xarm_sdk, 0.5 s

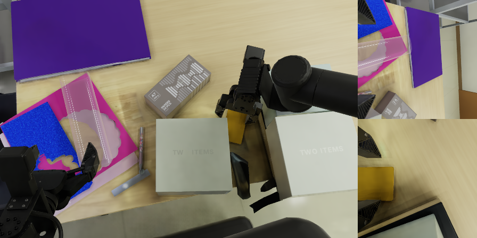R 416 -212 18, 0 0 -100, -46 -89 0, 71. L 364 214 248, 79 -15 -59, -17 -99 2, 108. Camera 154 17 880, 32 -7 -94, -21 -98 0
right.set_servo_cartesian([415.9, -211.5, 17.5, -179.9, 0.0, -27.6])
right.set_gripper_position(559)
left.set_servo_cartesian([364.5, 214.5, 248.2, 177.8, -53.6, -7.8])
left.set_gripper_position(850)

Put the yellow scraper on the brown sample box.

right.set_servo_cartesian([415.0, -212.4, 5.8, -179.9, 0.2, -27.8])
right.set_gripper_position(562)
